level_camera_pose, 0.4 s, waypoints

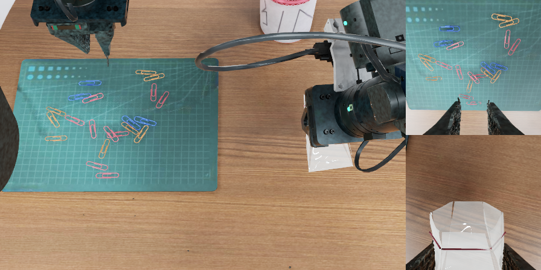R 131 632 381, -22 89 40, 97 17 17, 48. L -149 568 457, 0 100 2, 100 0 -2, 23. Camera 715, -3 87 50, 100 3 0
R533658345478589540597517517048 L463642364500600502600500498023

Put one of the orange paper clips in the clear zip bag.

R524656343454575549586522547043 L463642364500600502600500498022
